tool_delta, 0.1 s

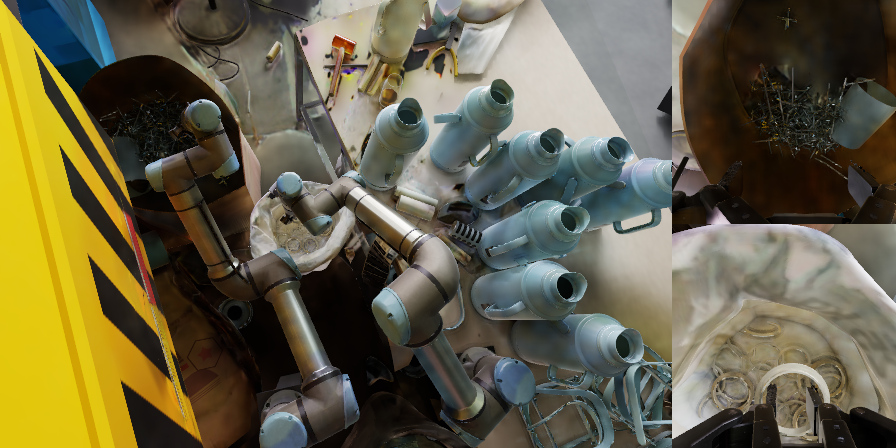R -32 1307 375, 5 100 2, 59 -4 81, 27. L -374 1089 608, -41 82 40, -70 0 -72, 87. Camera 1782, 8 96 25, 100 -9 0

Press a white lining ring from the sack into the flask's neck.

R466515354492499518516 L500500500
